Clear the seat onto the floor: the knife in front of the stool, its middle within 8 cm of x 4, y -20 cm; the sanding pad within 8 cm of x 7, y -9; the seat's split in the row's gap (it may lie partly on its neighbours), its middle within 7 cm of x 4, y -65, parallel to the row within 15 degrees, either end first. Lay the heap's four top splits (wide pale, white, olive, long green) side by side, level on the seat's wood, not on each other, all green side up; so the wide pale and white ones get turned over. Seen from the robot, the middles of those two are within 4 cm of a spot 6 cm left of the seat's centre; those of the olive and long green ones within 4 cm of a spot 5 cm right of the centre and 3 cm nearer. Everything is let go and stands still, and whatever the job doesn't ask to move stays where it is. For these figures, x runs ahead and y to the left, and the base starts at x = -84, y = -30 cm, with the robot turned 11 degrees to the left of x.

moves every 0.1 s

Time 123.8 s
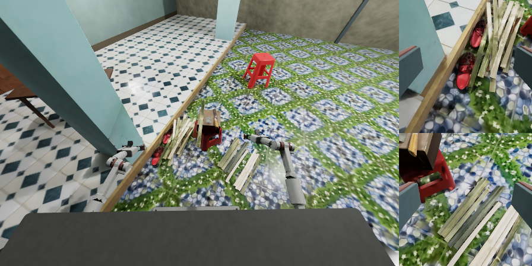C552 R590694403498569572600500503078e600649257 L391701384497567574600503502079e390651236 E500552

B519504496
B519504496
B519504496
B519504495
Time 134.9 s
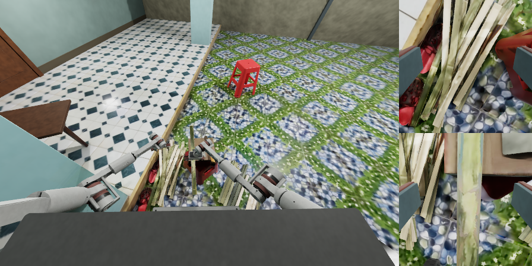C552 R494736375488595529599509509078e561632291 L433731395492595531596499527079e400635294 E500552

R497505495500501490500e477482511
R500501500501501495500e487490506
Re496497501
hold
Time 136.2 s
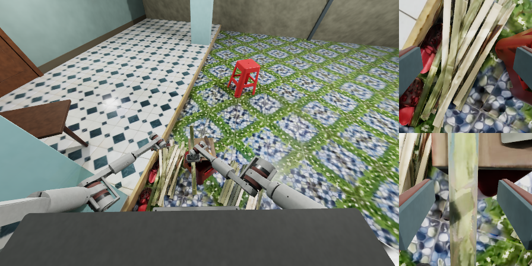C552 R495743374498596529600500507057e552625295 L433731395492595531596499527079e400635294 E500552

R501506500
R501505500
R500505500499501500500e490491504
R501505500e492493503
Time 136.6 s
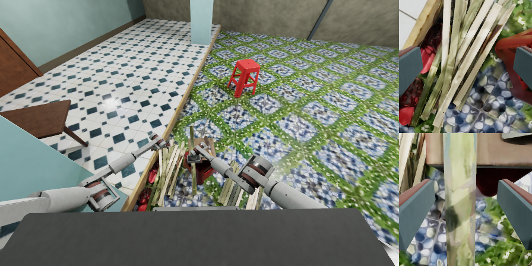C552 R495745374498596529600500507057e549622296 L433731395492595531596499527079e400635294 E500552

R500503500
R500503500
R500504500
R500505501
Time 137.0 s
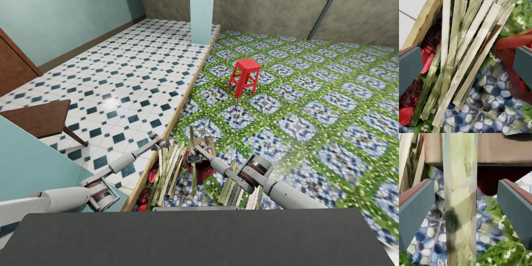C552 R492749367498596528600500506057e545625290 L430734389492595531596499527079e396639288 E500552

R500505500
R499505500
R499505500
R500506500
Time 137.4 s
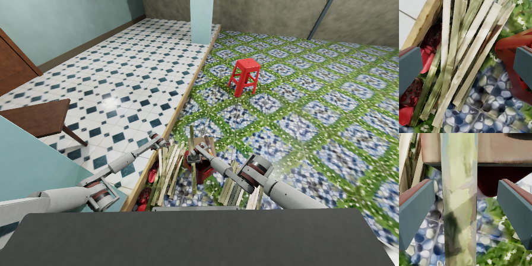C552 R492749367498596529600500506057e545625290 L430732389492595531596499527079e396639288 E500552

R500505500
R499505501
R499503501
hold
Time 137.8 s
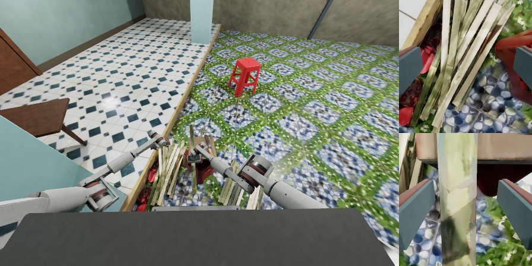C552 R494748370499596528600499506058e546624292 L431729392492595531596499527079e396637291 E500552

hold
hold
hold
hold
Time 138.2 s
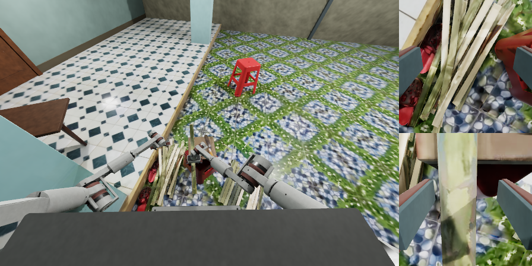C552 R494748370499596528600499506058e546624292 L431729392492595531596499527079e396637291 E500552

hold
hold
R500500500500500499460
R500500500500500499460
R499500500500500500469
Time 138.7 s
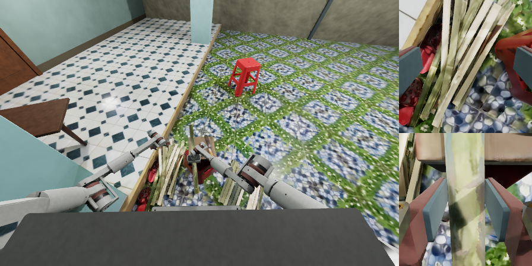C552 R494748370499596529600499506034e546624292 L431729392492595531596499527079e396637291 E500552

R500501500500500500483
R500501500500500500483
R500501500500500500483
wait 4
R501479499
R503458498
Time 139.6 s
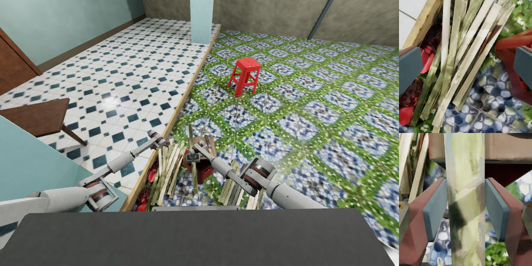C552 R493741369499596528600499507034e551629290 L431729392492595531596499527079e396637291 E500552

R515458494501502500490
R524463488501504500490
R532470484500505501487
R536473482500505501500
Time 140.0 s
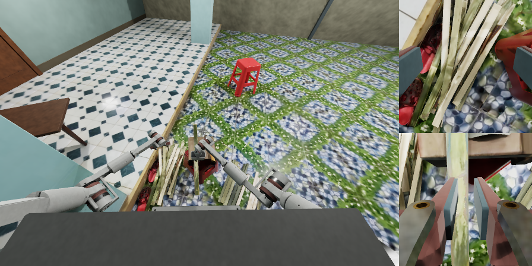C552 R503726363500596528600499501015e567640284 L431729392492595531596499527079e396637291 E500552

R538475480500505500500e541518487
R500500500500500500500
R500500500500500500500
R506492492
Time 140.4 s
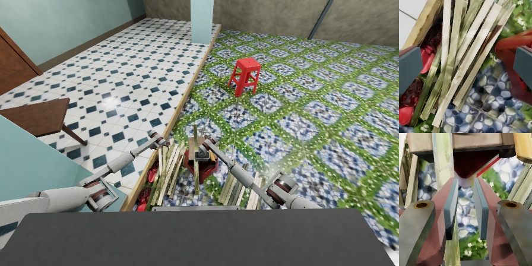C552 R507722360501596528600499499015e574643282 L431729391492595531596499527079e396637291 E500552

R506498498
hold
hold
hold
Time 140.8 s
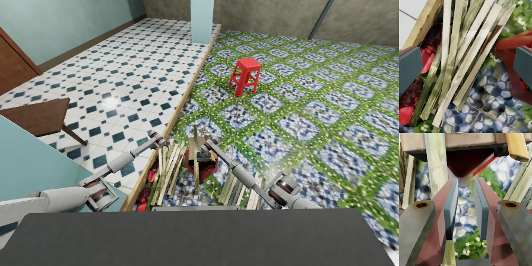C552 R510722360502596527600499498015e575643281 L431729391492595531596499527079e396637291 E500552

R497505502500499500540
R494510504500499500540
R494512505500499500533
R493512506500499500515
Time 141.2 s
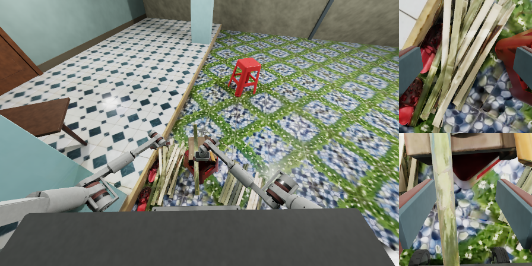C552 R507725362501596528600500498057e573642282 L431729391492595531596499527079e396637291 E500552

R493512505500499500505
R495509504
R495509504
R494510505500499500500
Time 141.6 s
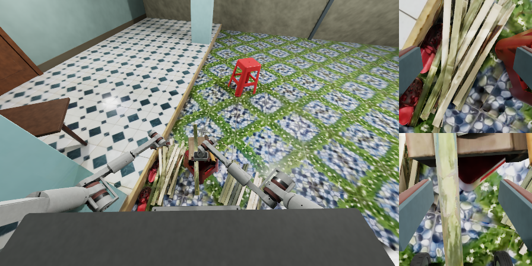C552 R505729364500596528600500500059e570641284 L431729391492595531596499527079e396637291 E500552

R493511505e496495509
R494511504500499500500e497494509
R496509506501498499500
R497508504
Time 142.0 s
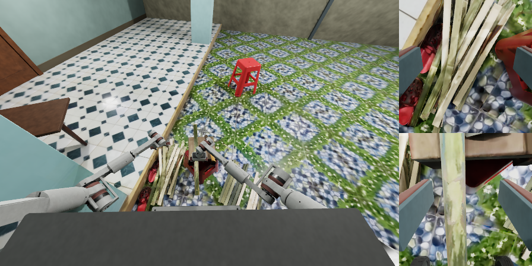C552 R502733366500596529600500501059e568638287 L431729391492595531596499527079e396637291 E500552

R497506503
R497506503
R496506503
R497506502500499500500
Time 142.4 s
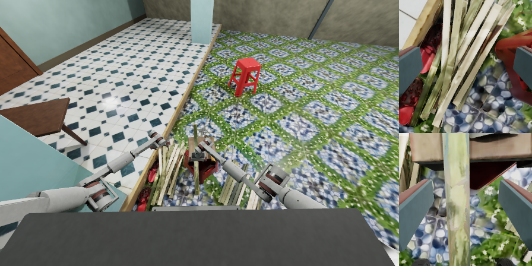C552 R501735367500596529600500502059e565637288 L431729391492595531596499527079e396637291 E500552

R497505502
R498505502
R497505502
R498504502e500497506
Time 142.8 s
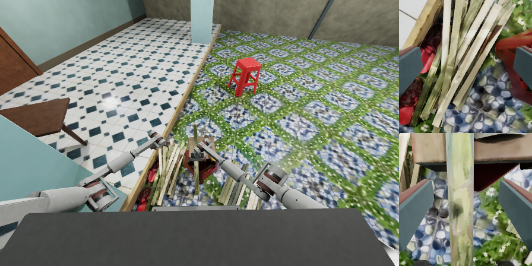C552 R500737368500596529600500502059e563636288 L431729391492595531596499527079e396637291 E500552

R498504502500499500500e501497507
R499503503
R499504502
R498504502
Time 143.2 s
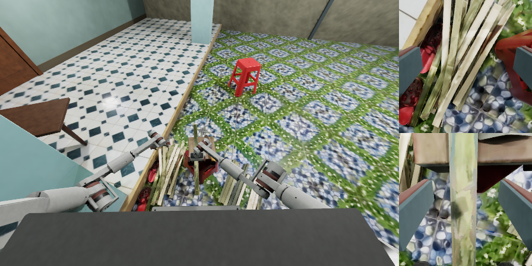C552 R499738369499596529600500503060e563635290 L431729391492595531596499527079e396637291 E500552

R498504501
R498504501
R499504502500499500500
R498504502
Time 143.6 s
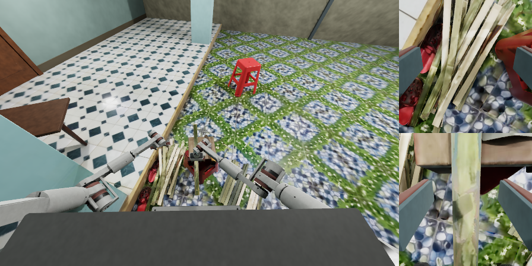C552 R498740370499596529600500504060e561634291 L431729391492595531596499527079e396637291 E500552

R498504501
R499502501
hold
hold
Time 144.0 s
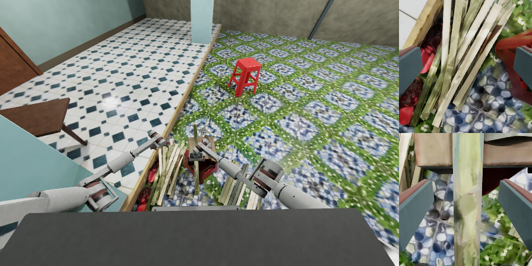C552 R498740370499596529600500504060e560633291 L431729391492595531596499527079e396637291 E500552

hold
R500504500500500500495
R500507500500500500495
R501507500
R501507500
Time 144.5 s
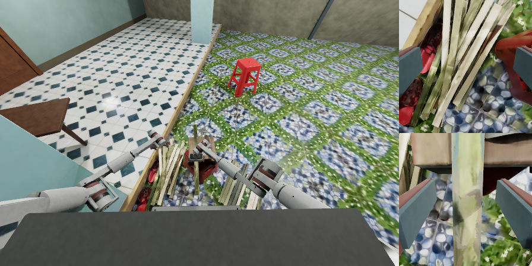C552 R498742370499596529600500504055e558632291 L431729391492595531596499527079e396637291 E500552

R500506501
R500505500
R500505500
R501505500
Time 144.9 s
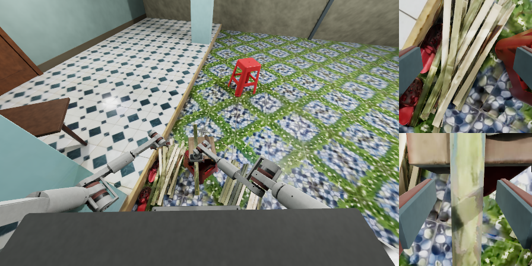C552 R498744370499596529600500504055e557632291 L431729391492595531596499527079e396637291 E500552

R500505500
R500505501
R501504501
R500504500
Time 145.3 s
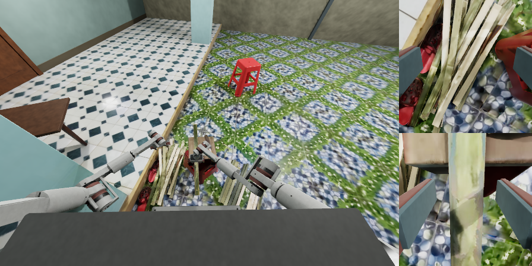C552 R498746370499596529600500504055e555631291 L431729391492595531596499527079e396637291 E500552

R500505500
R500505500
R501505500
R501504500
